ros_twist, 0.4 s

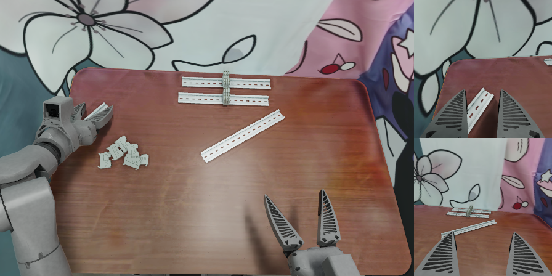R 350 -273 162, 92 -4 -38, -3 -100 2, 119. L 674 209 43, 72 -17 -67, -22 -98 1, 72. Camera 325 -40 724, 31 -9 -95, -12 -99 5

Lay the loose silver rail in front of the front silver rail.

right_twist: {linear: {x: 0.000, y: 0.000, z: 0.000}, angular: {x: 0.00, y: 0.00, z: 0.00}}
right_gripper: {position: 0.119}
left_twist: {linear: {x: 0.005, y: 0.003, z: -0.022}, angular: {x: 0.02, y: 0.06, z: 0.00}}
left_gripper: {position: 0.072}
